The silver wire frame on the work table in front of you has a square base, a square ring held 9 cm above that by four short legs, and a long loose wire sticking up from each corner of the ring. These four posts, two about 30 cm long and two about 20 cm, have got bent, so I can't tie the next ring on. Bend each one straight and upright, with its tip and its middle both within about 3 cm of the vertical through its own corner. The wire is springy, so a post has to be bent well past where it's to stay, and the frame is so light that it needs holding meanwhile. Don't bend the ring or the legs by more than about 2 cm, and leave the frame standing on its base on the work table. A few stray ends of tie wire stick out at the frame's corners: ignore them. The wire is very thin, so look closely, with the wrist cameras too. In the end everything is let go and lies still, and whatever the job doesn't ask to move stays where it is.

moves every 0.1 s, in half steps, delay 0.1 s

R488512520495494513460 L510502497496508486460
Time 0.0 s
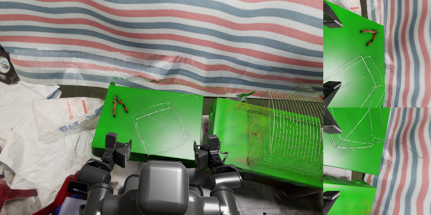C564 R560783339492559581599497512105e572776226 L445784341513559580599500484105e426777229

R477524541489490525460 L519504492491516473460
R480524555487492528460 L513504492489514471460
R479520559489490527467 L511504495491514471467
R479520557489490529480e517506575 L514504496490514469480e471496513
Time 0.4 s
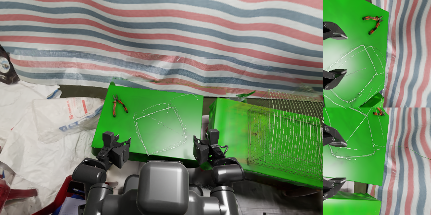C564 R554789347473562573596518521055e571779237 L451785339536559572593478471056e425778232

R480522555487490530490e522500570 L513506494488514469489e461492513
R487524556487492528500 L507506495489514471500
R481524557487490528500 L511506495488516469500
R476524555487488530500e528490563 L515506494488516469500
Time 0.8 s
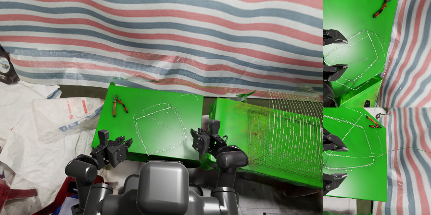C564 R548794357454561564588540525045e574779251 L455785337558553562581455463045e420776234

R476524555487488530500e535484560 L515508494488516469500e452482506
R482526550487490526500 L515506494489514473500e444478501
R481522543490492521500 L509512493489512479500
R484516534492494517500 L513508492492512481500
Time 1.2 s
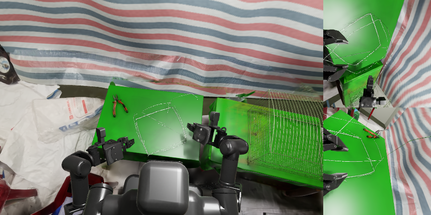C564 R544799367438555556576558527045e579776261 L459785336574544551566437458045e412774236

R490508519495496509500e535484520 L507508495495506489500
R492504517497496506500e540482515 L502504500e467480492
R496512515495496507500 Le460476489
R492512515495496509500 L500508496
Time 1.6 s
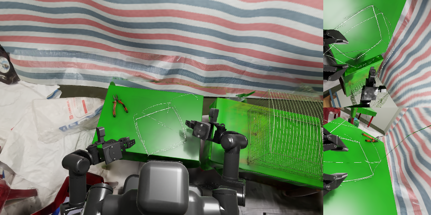C564 R542801370433553552572564527045e584774266 L459786336577541549562433458045e408772235

R492506515497496508500 L502506496
R495504513499498506500e524486513
R495504513498498504500e526486513 Le473482495
R497510508496496502500 Le469480494
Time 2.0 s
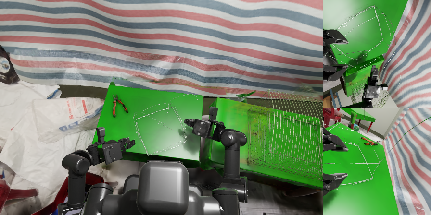C564 R540802373429550550567569527045e586772269 L460786336577540549561433458045e406770235

R493506511497496504500 L500506498
R497502508
R500502504
R500500502
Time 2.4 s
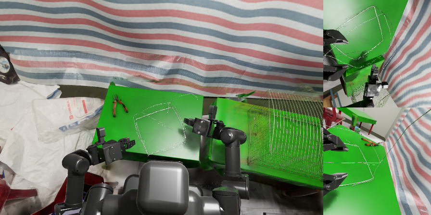C564 R540803374427549548565571527045e587771271 L460786335577541548561433458045e404769234

hold
hold
hold
hold
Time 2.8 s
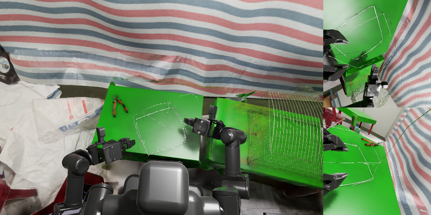C564 R539802374427549548565571527045e587771272 L460786335577541548561433458045e404769235

hold
R480516515 L520512514498500498500
R457530529 L542526529494498497500
R449528526 L546524531494500497500
R452524524 L543518527
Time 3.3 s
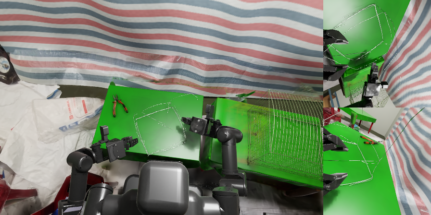C564 R534807378427550548566570527045e584771275 L466790340578542547561431461045e406771239

R457524527 L542520527
R468514516500500504460 L530512515500500498460
R484502504500500502460 L511502505500500498460
R498500500500500500467 L500498504500500500468e492496501
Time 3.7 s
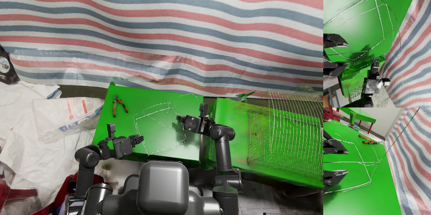C564 R529810382427549548566570527013e580771278 L471793343578542547561430461014e409773243

R498498500500500502487e508496501 L500498502500500500487
hold
hold
hold
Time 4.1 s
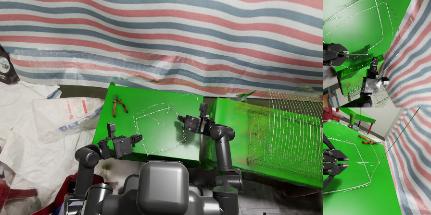C564 R528810381427549548565571527003e581771278 L471792343578541547560430461002e408773241

hold
L503488488515498506499
L509474475528498513499
L516468464532498514499
L517466460532500512499
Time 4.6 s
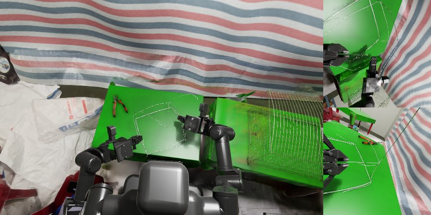C564 R528810381427548548565571527003e581771278 L472789340574539556566442452002e408771233

L523468455532500512499
L525472453534500512500
Re514494500 L528476448531502510500
Re514494502 L530480446529502511500
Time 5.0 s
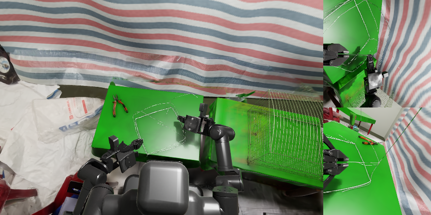C564 R528810381427548548565571527003e581770278 L474784333568531566573463442002e408765217

L530484446531502508500
L530488446531502508500
L530496444529500509500
L530500446529500509500
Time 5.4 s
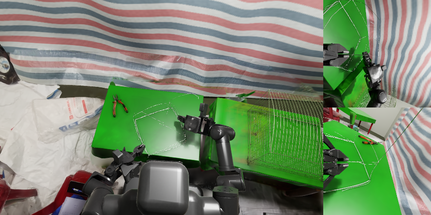C564 R528810381427549548565571527004e583770278 L478780324565520573576487436001e409757205

L528506446529500507500
L526510447529500507500
L518510466514502502500
L510508485
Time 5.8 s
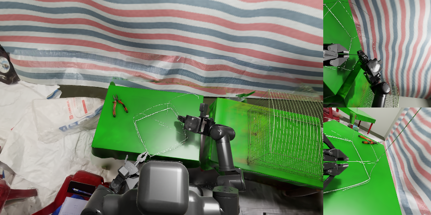C564 R528810381427549548565571527005e583770278 L482782315564510577577503436001e411752198

L517496508491500507500
L530494519484498516500
Re512494501 L537486526484496518500
Re512494501 L540488528484498516500
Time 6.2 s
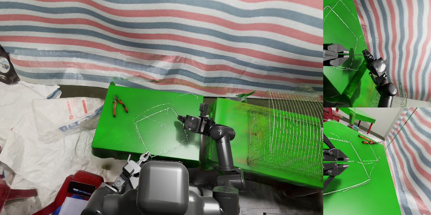C564 R529810382427549549565571527006e583770278 L485783319559525577578506438002e412755200

R498502496 L528488515491500507499
R496502497 L516488502
R496502497 L484490502500502482499
R498502498 L458488505498504466499
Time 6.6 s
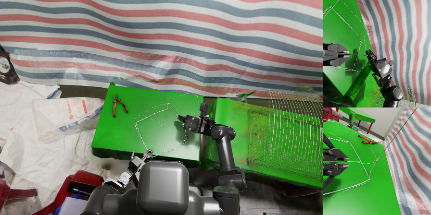C564 R529810382427548548565571527006e584769278 L488781321561527575577502437002e414759203

L460500505498500480540
L482504502500498498540
R506502501 L500498500500500500534
R506504499 L502496500502500498515
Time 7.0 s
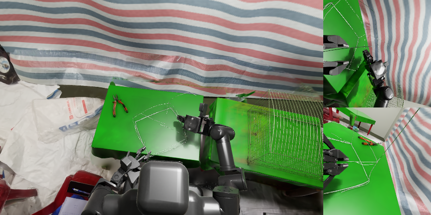C564 R528810382426548548564571528004e584769278 L483781321562523575577495437039e414757201

R504504500 L502494500502500498506
R504504500
R504504500
R504504500
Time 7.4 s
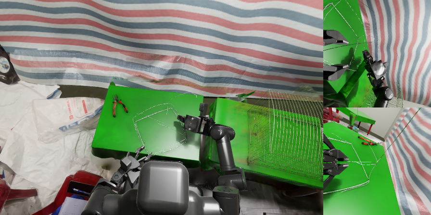C564 R528810382426548548564571528004e584769278 L483781322562522575577495437044e414756201

R502504500
L486492482
L474490467
L470492467
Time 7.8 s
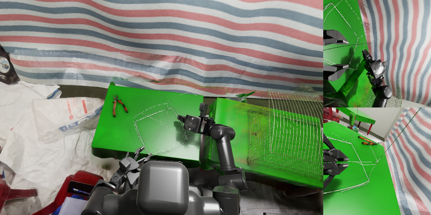C564 R528810382427548548565571528004e585769278 L480779318563522575577495437044e413753198

L482498482
L484496486
L484494484
L484496484
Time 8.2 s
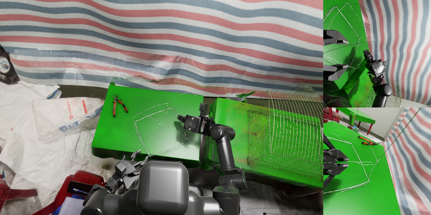C564 R528810382427548548565571528004e585769278 L477778314563522575577495437044e411747194

L486498488
L489498489
L491498491
L491498491
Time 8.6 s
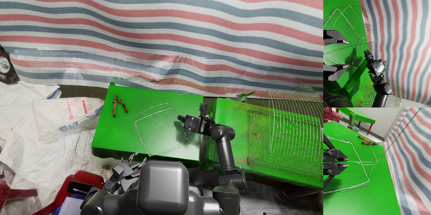C564 R528810382427548548565571528004e585769278 L475778312563522575577495437044e411743192

L491496491
L491496491
L494498497
hold
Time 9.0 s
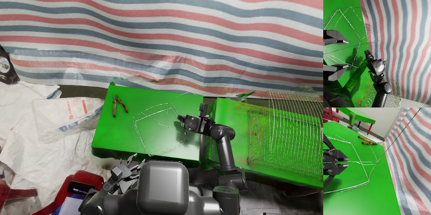C564 R528810382427548548565571528004e585769278 L474777310563522575577495437044e411741190

hold
hold
L494496519489498495500
L492494535478494488500
L500486550480494488500
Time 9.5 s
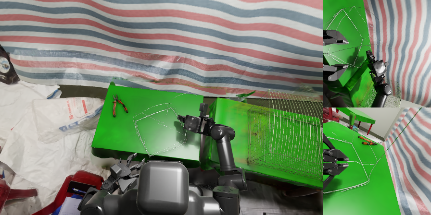C564 R528810382427548548565571528004e585769278 L473778313562526574578486439044e411745193

L505490556480494488500
L517498554491496493500
L526504551
L533514538e496546555
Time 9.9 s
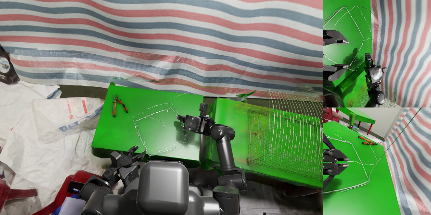C564 R528810382427548548565571528004e585769278 L476778324561529573579477443044e411756202

L530514535e496538551
L518510518498502500460
L507504505498500500460
L500500500500500500467
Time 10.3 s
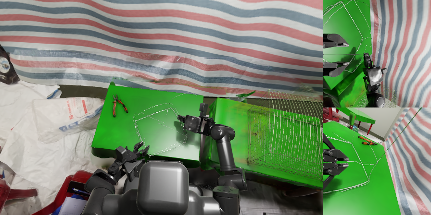C564 R528810382427548548565571528004e585769278 L479780328561530573579476443014e411762209

L502500500500500500487
hold
hold
hold
L506496485513500505499
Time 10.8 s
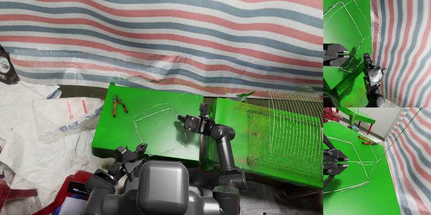C564 R528810382427548548565571528004e585769278 L480779328562530573579476443002e411761208

L510492469527500509499
L517500456527502509499
L518506451525502509499
L518508451527502511499
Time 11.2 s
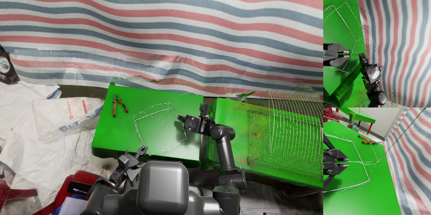C564 R528810382427548548565571527004e585769278 L481777322559517579580496441002e410755202

L518512451527502511499
L517514454527502509499
L517518454525502509499
L517522456525502509499
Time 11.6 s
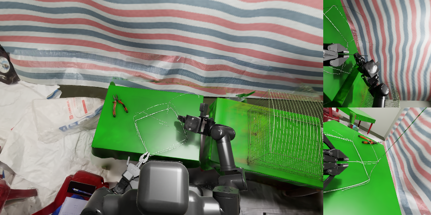C564 R529810382427549548565571527004e585769278 L484777314558503581580516442002e410751198

R498498498 L517522458527500509499
R496496500 L511518473515500506499
R496496500 L505512489
R496494500 L517500508489498509499
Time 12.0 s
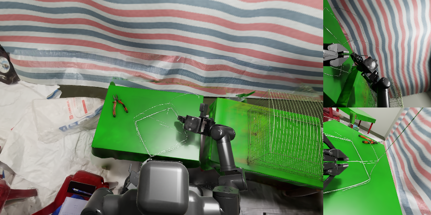C564 R529811381427549548565571527005e585769278 L486780309558496581579526445002e413751196

R498494500 L531498521480496520499
R496496500 L539486526478494521499
R496496500 L538484530478492521499
R496496500 L524484517489496509499
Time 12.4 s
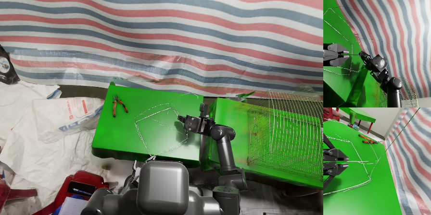C564 R529811382427549548566570527005e585769278 L492782313553520582576531443002e418752194

R496496498 L511484505
L493494509493500491499
L480490518486500482499
L471486524485500478499e489508511
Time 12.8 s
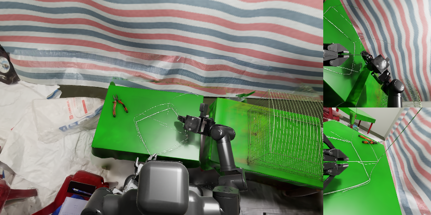C564 R528810381427549548565571527005e585769278 L491779316554522581578522442002e421754195

L467488526485500480499e488510516
L467492526486500482499
L467494528485500480499
L478496519493500489540
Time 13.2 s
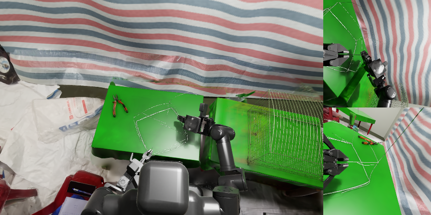C564 R528810381427548548565571527003e584769278 L486778320559522578580502440002e420756197

L489498509500498500540e489502507
R504502502 L498500502500498500534e489498505
R504502502 L500498500500500500515
L500498500500500500506
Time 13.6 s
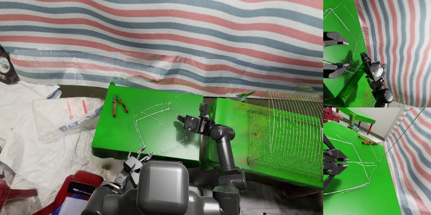C564 R528810381427548548565571527003e584769278 L484778321558523579580501441043e420757198

hold
hold
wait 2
L486496482
L476490467
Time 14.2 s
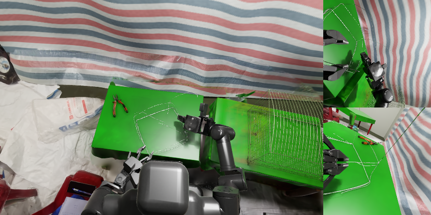C564 R528810382427548548565571527003e584769278 L483777320558522579580501441044e419755196

L473492463
L483496478
L486498484e481474490
L486496482e479472490
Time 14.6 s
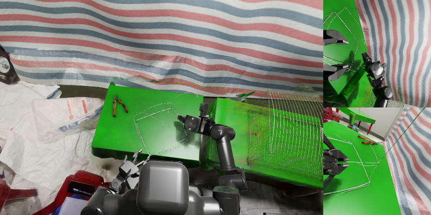C564 R528810382427548548565571527003e585769278 L480776315558522579581501441044e417747191

L486496482
L488498485
L490498487
L493498489
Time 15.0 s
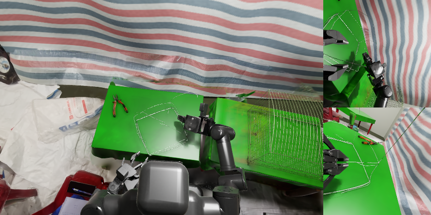C564 R528810382427548548565571527003e585769278 L477775312558522579581501441044e415743189

L493498489
L493496489
L493498491
L495500495
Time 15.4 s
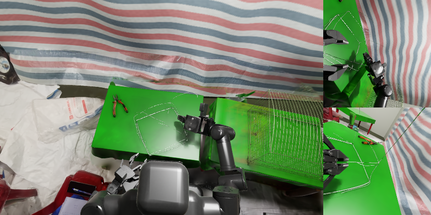C564 R528810382427548548565571527003e585769278 L476775310558522579581501441044e414740188

hold
hold
hold
L512508499510512501500
L522514497518522502500
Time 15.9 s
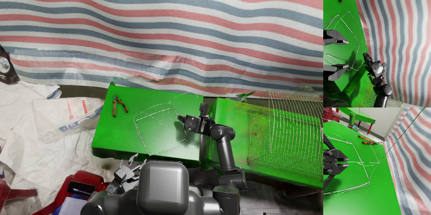C564 R528810382427548548565571527003e585769278 L477774310560520577578503438044e413741189

L529522505520522502500
L536520514518520502500
L539516524510512501500
L538508532
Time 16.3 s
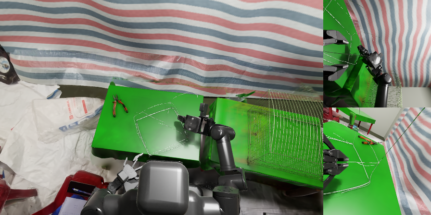C564 R528810382427548548565571527003e585769278 L483778312570512570569512429044e411748196

L523502521502500500460
L507498507502500500460
L502502502500500500467
L502500500500500500487
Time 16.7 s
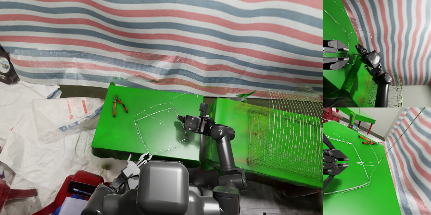C564 R528810382427548548565571527003e585769278 L486778315570511570569513429002e412753199

hold
hold
hold
L500498516486500498499
L498496534473500497499
